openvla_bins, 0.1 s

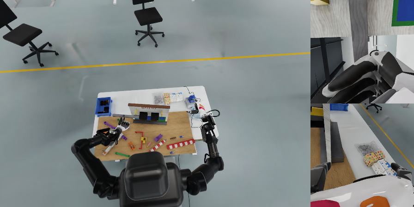R 282 13 1163, -76 -15 63, 35 -91 21, 100, tips -27 87 190, -29 199 197, -32 130 140, -50 131 137, -69 135 136. L -270 109 1223, 7 -90 43, -4 43 90, 20, tips 24 126 189, 26 168 194, 33 132 138, 50 134 137, 68 137 134. Camera 1314, 0 -49 -87

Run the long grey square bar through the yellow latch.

128 128 128 128 128 128 255 128 128 128 128 128 128 128 128 128 128 128 128 128 128 128 126 128 128 128 128 128 0 128 128 128 128 128 128 128 128 128 128 128 128 128 128 128
